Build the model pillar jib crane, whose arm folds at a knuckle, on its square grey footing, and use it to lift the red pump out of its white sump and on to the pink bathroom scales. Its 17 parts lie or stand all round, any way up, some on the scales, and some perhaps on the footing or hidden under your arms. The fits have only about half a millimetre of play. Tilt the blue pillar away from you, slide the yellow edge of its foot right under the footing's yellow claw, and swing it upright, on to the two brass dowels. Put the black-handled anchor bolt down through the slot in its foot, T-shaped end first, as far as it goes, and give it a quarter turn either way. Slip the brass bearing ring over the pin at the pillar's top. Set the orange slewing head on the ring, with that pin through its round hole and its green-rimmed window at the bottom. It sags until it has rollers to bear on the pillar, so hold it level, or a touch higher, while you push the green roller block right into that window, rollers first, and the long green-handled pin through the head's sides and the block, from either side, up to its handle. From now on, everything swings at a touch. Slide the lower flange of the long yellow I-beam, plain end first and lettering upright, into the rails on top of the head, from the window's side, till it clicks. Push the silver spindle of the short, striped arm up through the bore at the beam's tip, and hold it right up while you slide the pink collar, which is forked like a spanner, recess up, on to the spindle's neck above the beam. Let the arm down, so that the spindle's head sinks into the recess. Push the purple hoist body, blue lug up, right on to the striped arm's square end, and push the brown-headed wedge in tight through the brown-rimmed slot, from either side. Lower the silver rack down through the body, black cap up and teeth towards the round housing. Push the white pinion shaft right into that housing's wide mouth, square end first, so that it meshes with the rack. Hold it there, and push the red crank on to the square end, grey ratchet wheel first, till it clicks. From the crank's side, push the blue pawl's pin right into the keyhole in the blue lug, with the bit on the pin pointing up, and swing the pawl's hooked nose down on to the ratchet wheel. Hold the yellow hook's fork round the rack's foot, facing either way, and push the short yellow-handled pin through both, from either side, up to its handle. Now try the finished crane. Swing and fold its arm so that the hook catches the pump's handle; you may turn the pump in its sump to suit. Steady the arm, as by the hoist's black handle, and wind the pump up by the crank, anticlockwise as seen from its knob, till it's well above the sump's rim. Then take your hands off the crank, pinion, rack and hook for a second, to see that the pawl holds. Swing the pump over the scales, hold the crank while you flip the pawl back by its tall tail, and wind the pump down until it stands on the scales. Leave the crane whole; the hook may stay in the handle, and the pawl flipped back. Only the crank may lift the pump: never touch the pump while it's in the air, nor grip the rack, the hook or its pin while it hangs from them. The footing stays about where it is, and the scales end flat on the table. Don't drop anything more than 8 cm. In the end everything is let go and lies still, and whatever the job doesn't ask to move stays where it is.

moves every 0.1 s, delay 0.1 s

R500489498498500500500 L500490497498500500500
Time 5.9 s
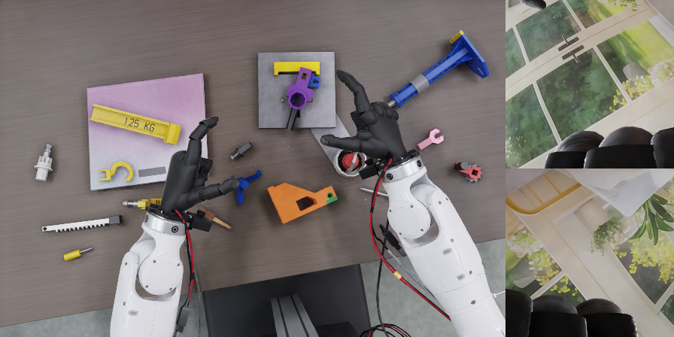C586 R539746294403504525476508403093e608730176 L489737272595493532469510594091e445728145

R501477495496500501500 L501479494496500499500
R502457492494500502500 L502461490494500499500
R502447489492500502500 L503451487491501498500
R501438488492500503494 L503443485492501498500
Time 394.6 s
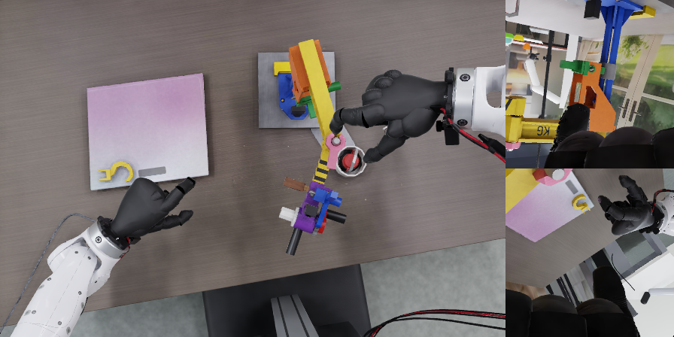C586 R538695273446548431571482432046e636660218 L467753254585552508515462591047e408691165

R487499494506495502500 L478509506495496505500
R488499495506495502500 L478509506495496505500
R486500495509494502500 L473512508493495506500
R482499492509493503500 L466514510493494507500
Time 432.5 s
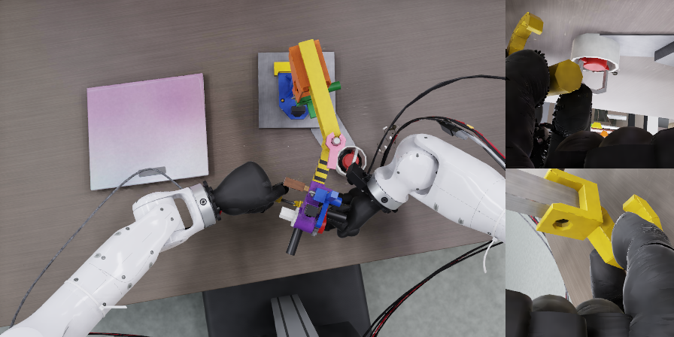C586 R530774248433569526531494595007e620694224 L512763254563572471556483581013e419695189

L505500498
L506500497
L506500497
L506501497
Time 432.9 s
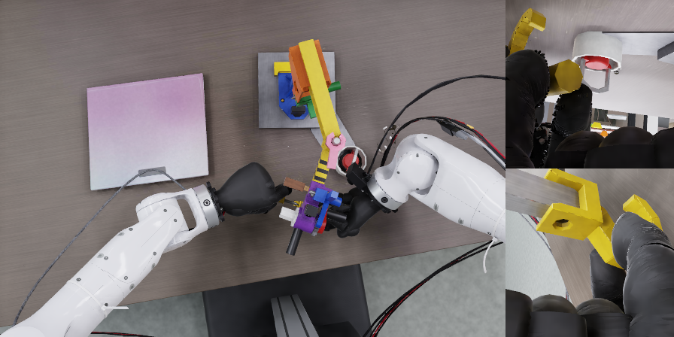C586 R530774248433569526531494595007e620694224 L513763253563572471556483581013e419695189

L507501497
L509501496
L509500496
L508500496
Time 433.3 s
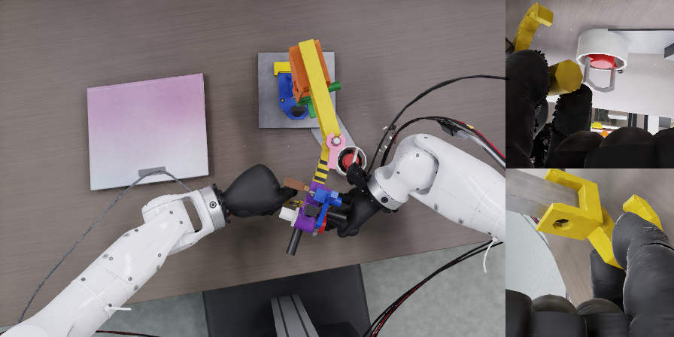C586 R530774248433569526531494595007e620694224 L516763252563572471556483581013e420696190

L507500497
L507500497
L507500497
L507500497
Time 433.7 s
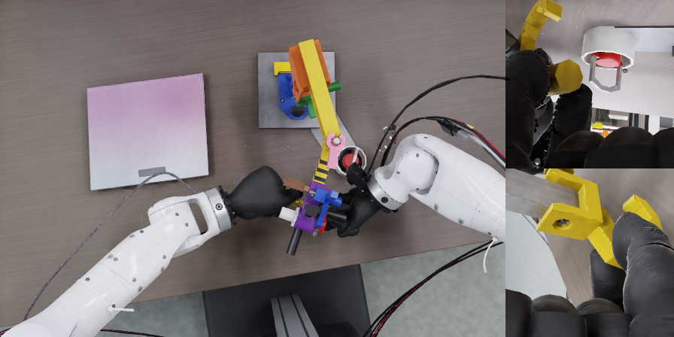C586 R530774248433569526531494595007e620694224 L519763251563572471556483581013e420697190

L504500498
L502500498
hold
hold
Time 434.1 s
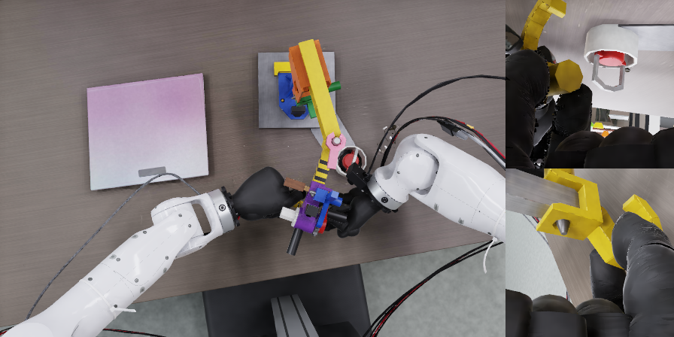C586 R530774248433569526531494595007e620694224 L520763251563572471556483581013e421697190

L501500499499501500490
L502501499498500501490
L502501499
hold
hold
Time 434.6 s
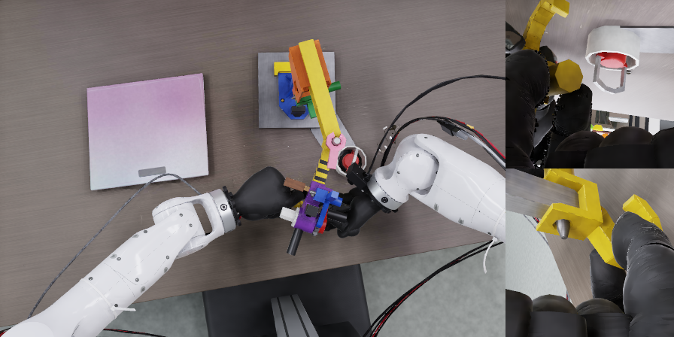C586 R530774248433569526531494595007e620694224 L520764251563572470556485581013e421697190

hold
L500500499500500500514
L500500499500500500506
hold
hold
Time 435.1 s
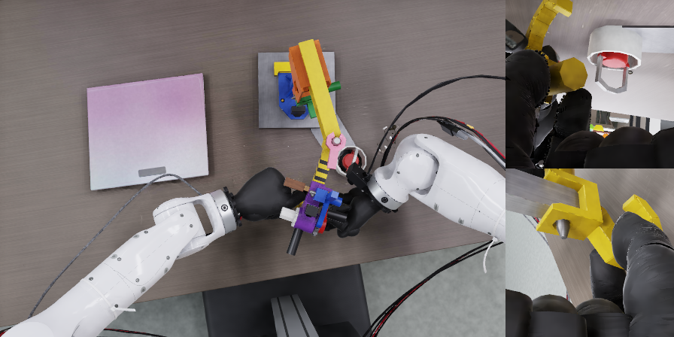C586 R530774248433569526531494595007e620694224 L521763251563572470556485581017e421697190

hold
hold
hold
L499500501500500500524
L499500501500500500524
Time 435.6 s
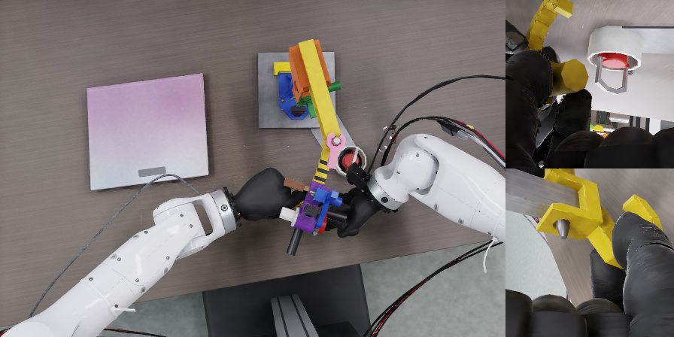C586 R530774248433569526531494595007e620694224 L521764250562572470556485581021e421697190

L499500501500500500512
hold
hold
hold
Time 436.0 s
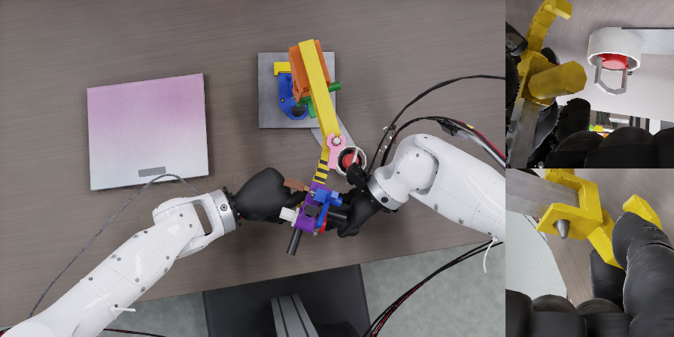C586 R530774248433569526531494595007e620694224 L520764251562572470556485581037e421697190

R500500500500500500514
R500500500500500500509
hold
hold
hold
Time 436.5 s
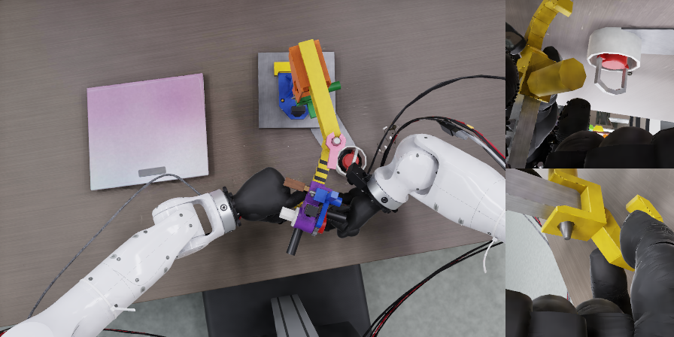C586 R530774248433569526531494595011e620694224 L520764251562572470556485581037e421697190

hold
R500500500500500500525
R500500500500500500525
R500500501500500500511
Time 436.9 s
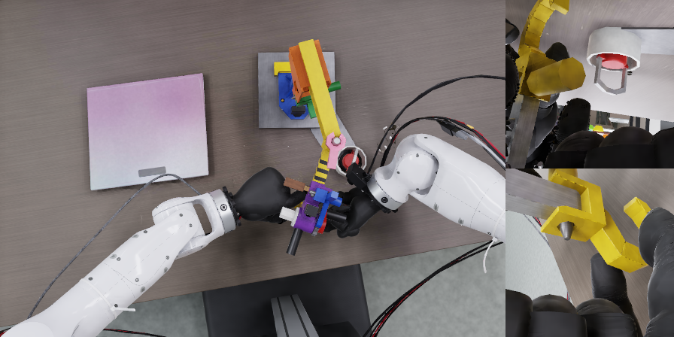C586 R530774248433569526531494595028e620694224 L520764251562572470556485581037e421697190

hold
hold
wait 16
Le500489510
Le501478520
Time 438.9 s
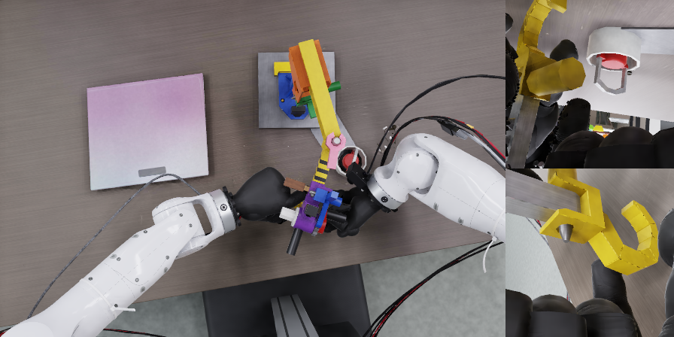C586 R530774248433569526531494595034e620694224 L520763251563572470556485581037e421696191

L499502499e504473525
L499502499
L498500502
L498496505
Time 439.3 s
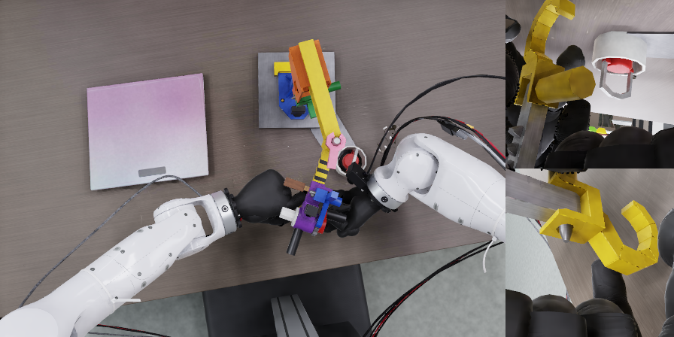C586 R530774248433569526531494595034e620694224 L521764250562572469557486581037e421690196

L498497505
L499498503
hold
hold
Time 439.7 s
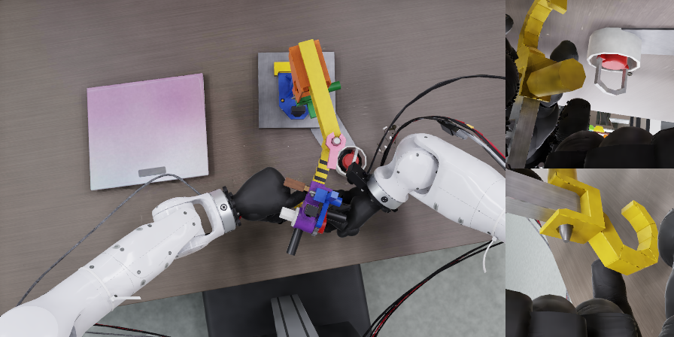C586 R530774248433569526531494595034e620694224 L520764251562572470556485581037e422689197

hold
hold
hold
R511496496 L492496505
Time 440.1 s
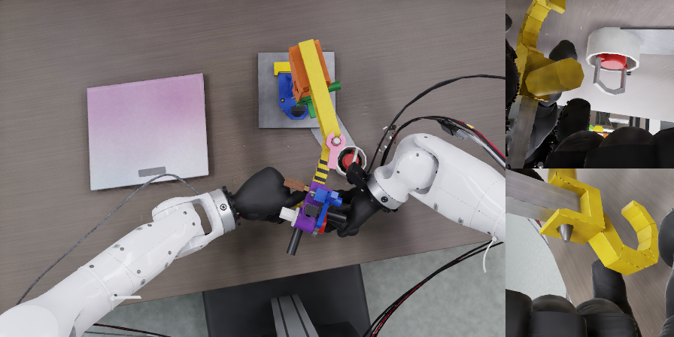C586 R530774248433569526531494595034e621694224 L520764251562572470556485581037e421688198

R521492492 L483492510
R530491491500502500500 L472488517
R533490489 L468486519501500501500
R532491489499502500500 L469486519
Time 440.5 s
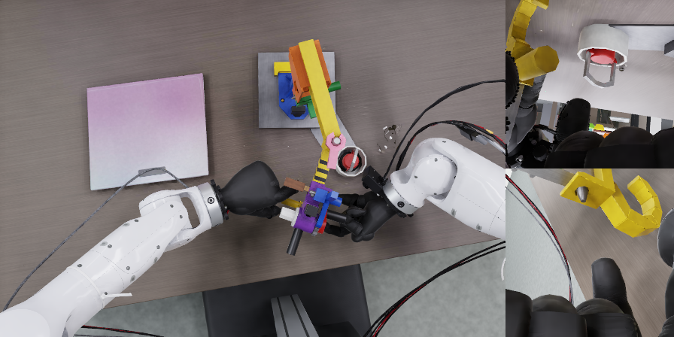C586 R538771245432569527533495594034e627690220 L513760254562572469557485581037e419685197

R523493495495508502500 L473486506505505505500
R516494501491515504500 L476485494509510509500
R514497502490516504505 L482483488510513510500
R513498502490516504505 L486483487509513510500
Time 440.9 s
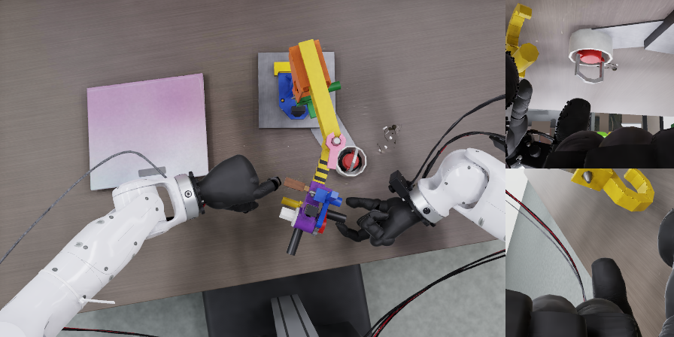C586 R547767245434568531546504589035e634687214 L503754255553580470566484573037e415679194

R511498503490516504505 L488483487509512510505
R512499503489516504500 L488484488510512510505
R512498503489515504500 L490484487510513510500
R512499502489515503500 L492483488509513510500
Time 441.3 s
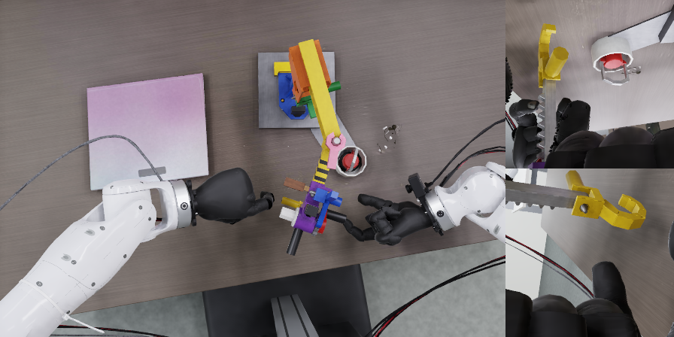C586 R551765247437568536564520574041e638686209 L498748250535590474581485557041e412672191

R511498502488515504500 L494483488509512510500
R512498502488515504500 L494483488510512510500
R512499502488515504500 L496484488510513509500
R512498502488515504500 L498484489509513509500
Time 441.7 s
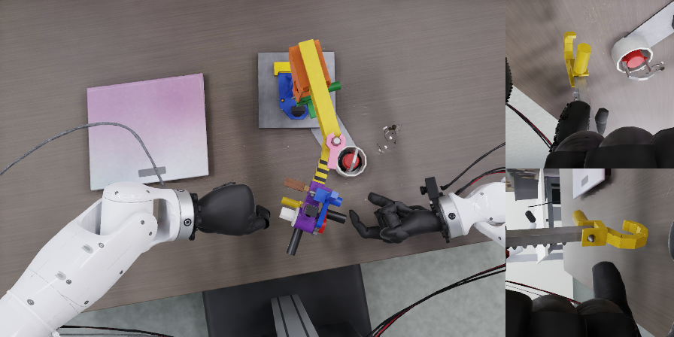C586 R555762250440570539576535554041e641685205 L496742244517597482592491539041e409666188

R511499501488514504500 L499483489509512510500
R511498502487513505500 L500482489510512510500
R511498501487513505500 L503482489510513510500
R512498501487513505500 L504483490510513510500
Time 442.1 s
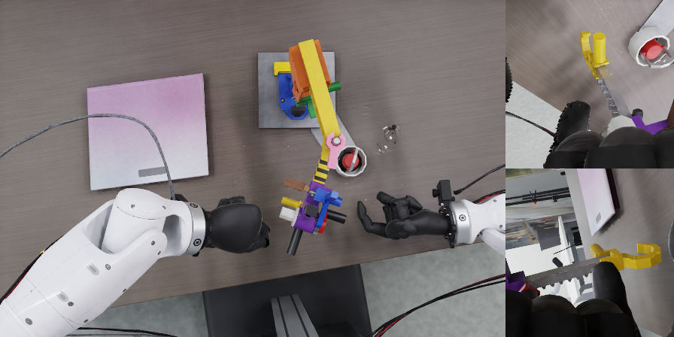C586 R559760252443572539582549530041e644683201 L495736240500600493598501521041e409661187

R511498502487513505500 L506483490510513510500
R511498502487513505500 L507483490510513510500e505479505
R511498502486512506500 L509483490510514510500e507476508
R511498502486512506500 L508484490510513510500
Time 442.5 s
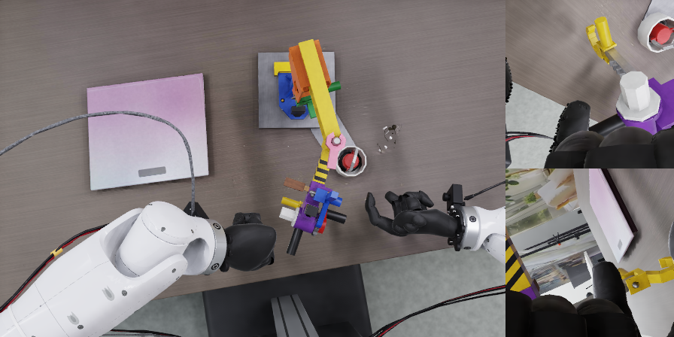C586 R564758255443574536580559504041e645682198 L498729235487599509599513504041e410655188

R511497502487512507500 L510485490510513510500
R511496503487512507500 L512484490510513510500
R510496502486511507500 L514483491510513510500e517468513
R510496503486510508500 L515483491510514510500e522462514
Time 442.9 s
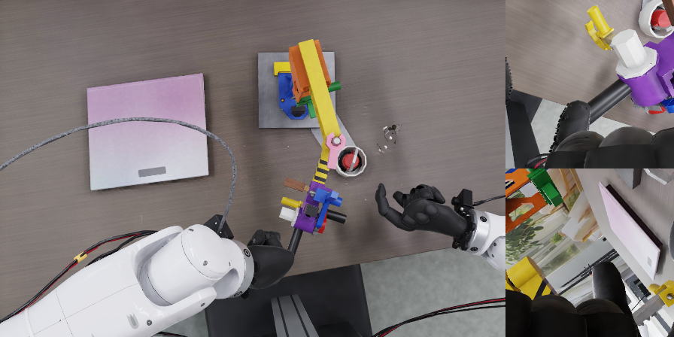C586 R568757257442575532572566477041e647680195 L502723231476594525595528489041e414647193

R510496503487510508500 L514484492511514511500
R511496504487510508500 L516485491511513511500
R510495503487510509500 L519485492510512510500e532463512
R510495504487510509500 L520485493509512509500e537459509
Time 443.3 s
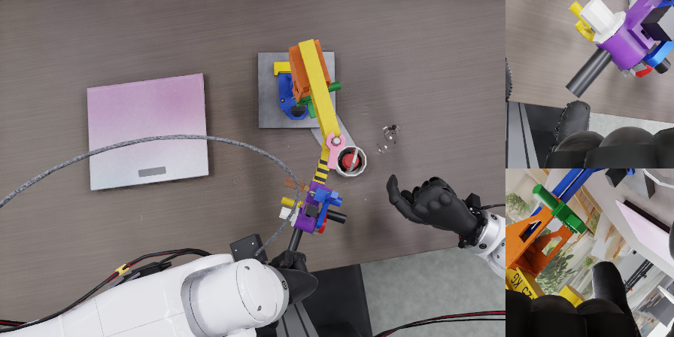C586 R573754260437573527558568454041e648678193 L509717227469585543587543476041e423634198

R510495503486509510500 L510491499506507506500
R511495504487509510500 L503497501502502502500
R511495504488509510500 Le507488496
R510495503487508511500 Le508485494
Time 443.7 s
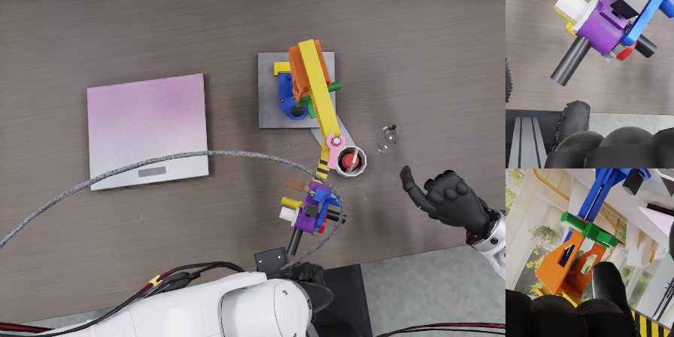C586 R577752262430567524540564434041e649676191 L513714226468580551582550472041e432625200

R510495504487508512500 L498499502
R511495505488508512500 L499500502
R510495504489507512500
R511495504489507512500 Le508486494
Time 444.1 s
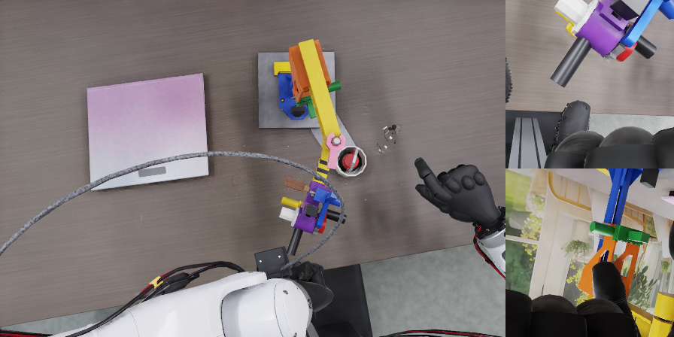C586 R582750265421558521520556420041e650674190 L513714226468580551582551472041e433622199

R511495504489507513500 Le509484493
R511495505489507514500 L498499501
R511495505490507514500
R512495505490507514500
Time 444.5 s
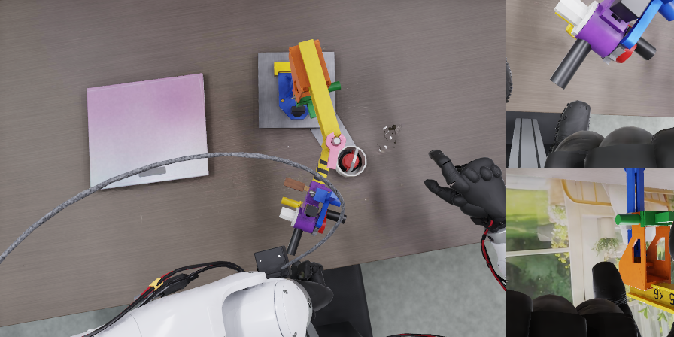C586 R586747267413544522500545410041e650673189 L513714226468580551582551473041e435619197

R511496504491506513500
R509497504494505511500 Le507489495
R507497503495504509500 Le508489495
R503499501497502505500
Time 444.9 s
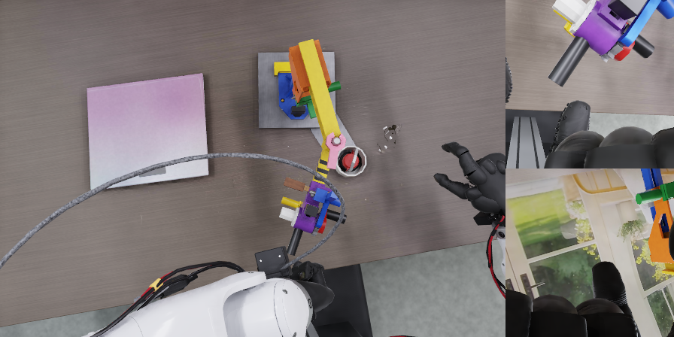C586 R590745270408530526484533407041e650673189 L513714226468580551582550472041e436617197

R503500500497502505500
R505499501496503507500
R506499502496503508500
R506499502496503508500
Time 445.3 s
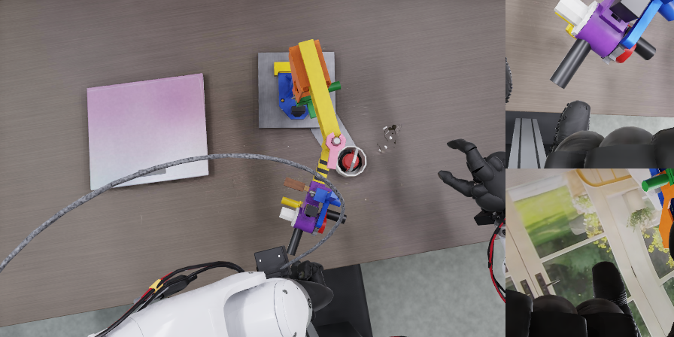C586 R592744271407522529478527406041e650673189 L513714226468580551582551473041e437616196

R503500500498502504500
Le504494497
R499501498 Le504494497
R499502498
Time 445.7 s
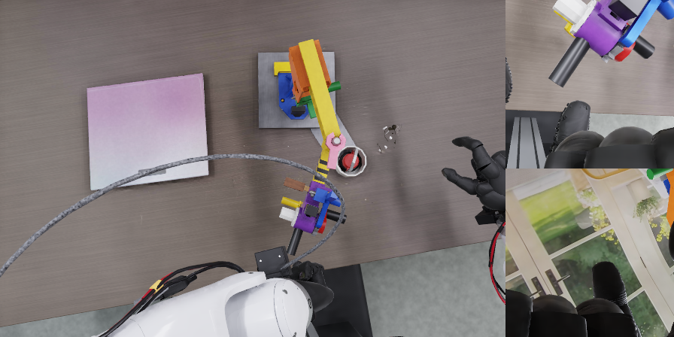C586 R594744271407518531474524406041e650673189 L513714226468580551582550472041e438615196

R499502498
hold
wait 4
L502510499500500500492
L504519497500500500492
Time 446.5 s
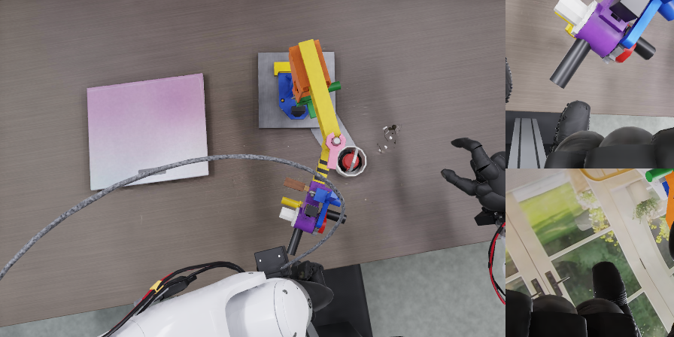C586 R593744271406518530474524406041e650673189 L513714227468580551582550473041e439615196

L504526494
L505528494
L506529494
L506529494
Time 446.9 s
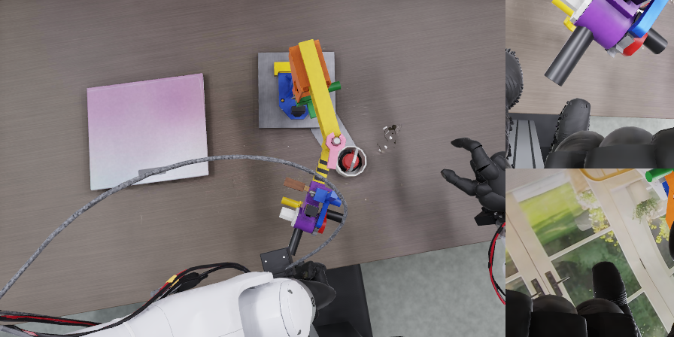C586 R593744271406518530474524406041e650673189 L516724225468580552582550473036e443618202

L503518496
L502515500
L503516503
L502517502
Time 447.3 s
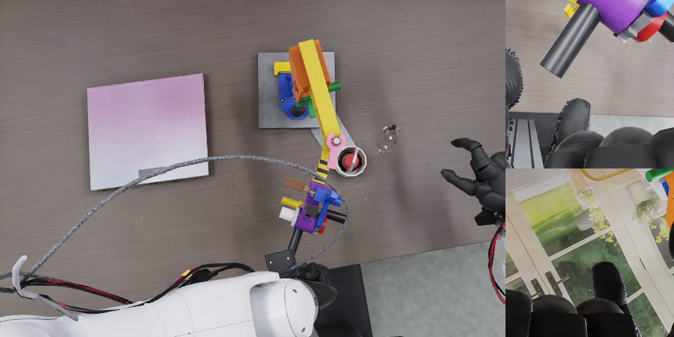C586 R593744271406518530474524406041e650673189 L517732224468580551582550472036e447622208

L500512505
L499509508
L499506508
L500505507
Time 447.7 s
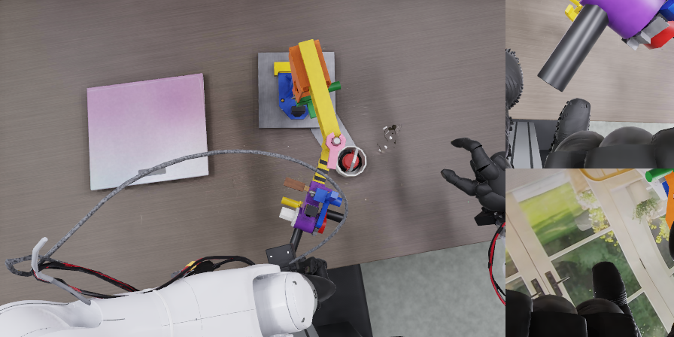C586 R593744271406518530474524406041e650673189 L517736226468580551582551472036e448625211

L500504505
L500504505
L499505506
L499504506
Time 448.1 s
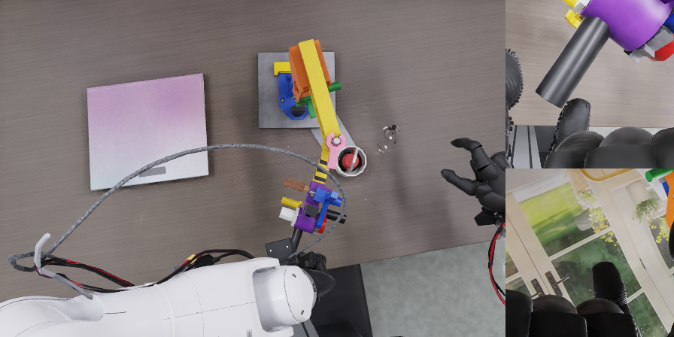C586 R593744271406518530474524406041e650673189 L517738228468580551582551472036e449626212

L500503503500499500485
L501501502500500500485
hold
hold
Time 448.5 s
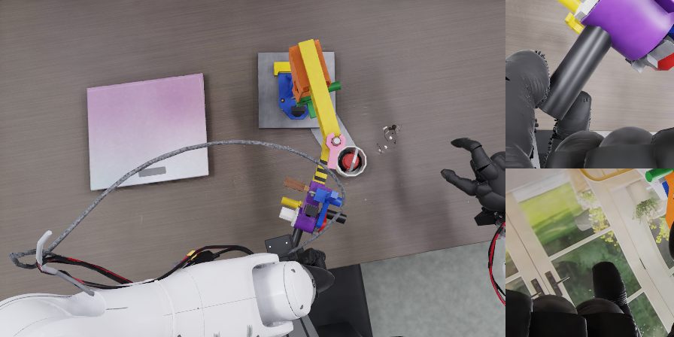C586 R593744271406518530474524406041e650673189 L517739229468580551582550473020e449627212

hold
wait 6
L500500499500500500493
L500500499500500500493
hold
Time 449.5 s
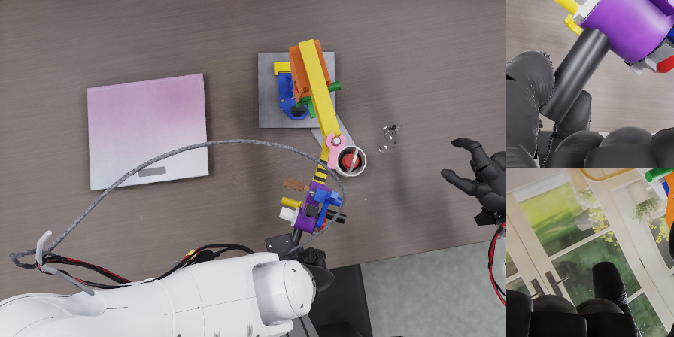C586 R593744271406518530474524406041e650673189 L517739229468580551582551473016e449627212

hold
hold
hold
L500500500500500500487
L500500500500500500487
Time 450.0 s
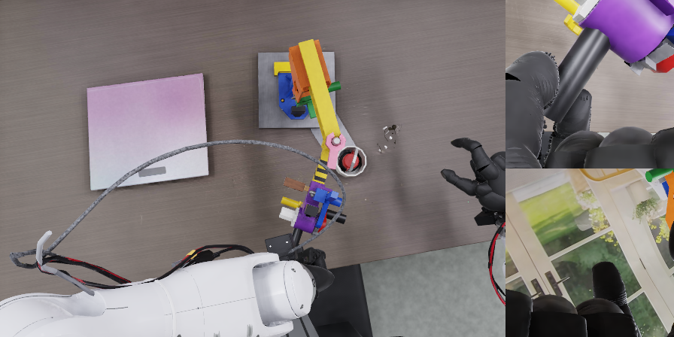C586 R593744271406518530474524406041e650673189 L517739229468580551582551473014e449627212

L500500500500500500489
L500500500500500500489
L500500500500500500489
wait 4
L509500500500497500490
L519500500500494500490
L528500501500493499490
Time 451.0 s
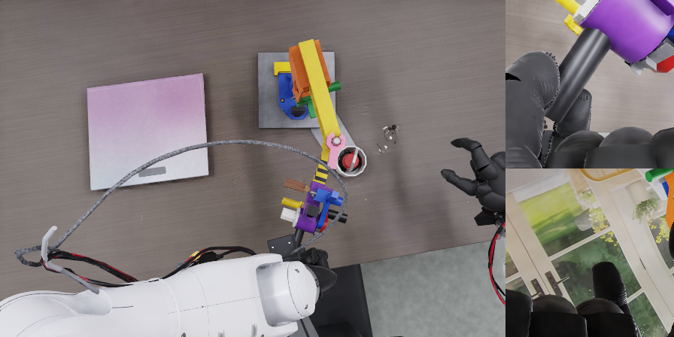C586 R593744271406518530474524406041e650673189 L519739229466580550582551475014e451627213

L531499502500492499490
L533499505500491499490
L535499506501491499490
L535499509501491500490
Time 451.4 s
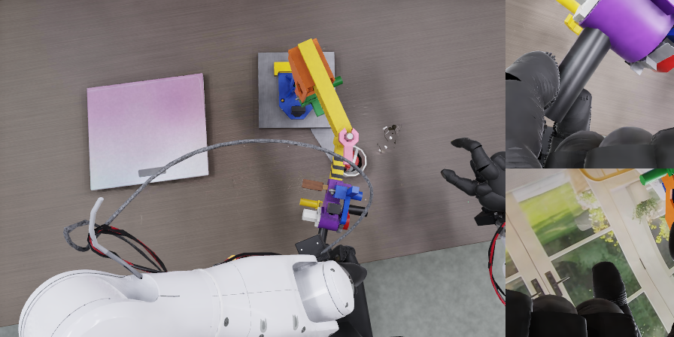C586 R593744271406518530474524406041e650673189 L531739229460580545585550486014e462630217

L534499510501491500490
L534499512501491499490
L533499513500491499490
L533498516500491499490
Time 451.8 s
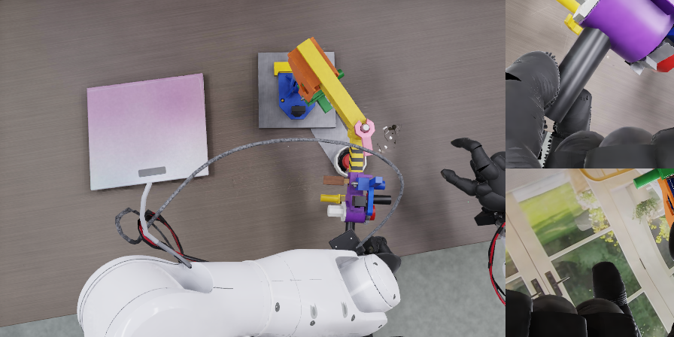C586 R593744271406518530474524406041e650673189 L544739232454580539586551497014e474633220

L532498517501491500490
L530499519501491500490
L529499520501492499490e519521505
L517498514501495499490e506519506
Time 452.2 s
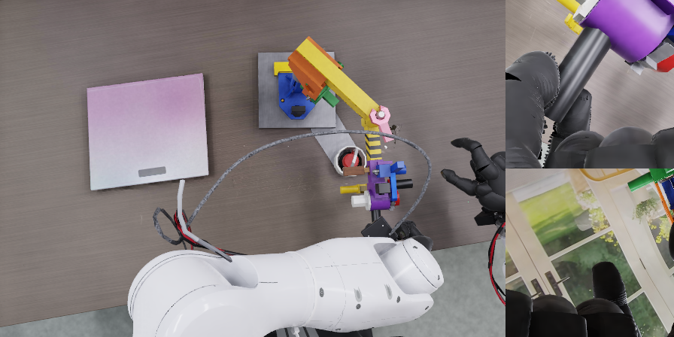C586 R593744271406518530474524406041e650673189 L557739238450580533586551507014e485637221

L515499513500496499490
L515499515500496500490
L515499517501496500490
L509499512e503515503
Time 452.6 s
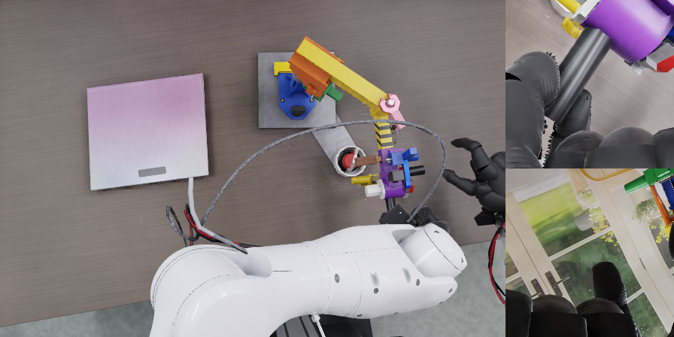C586 R593744271406518530474524406041e650673189 L563739243448580530585551512014e489643222

L504499512e496515505
L502499511499501499490
L501499512
L500499511500501499490
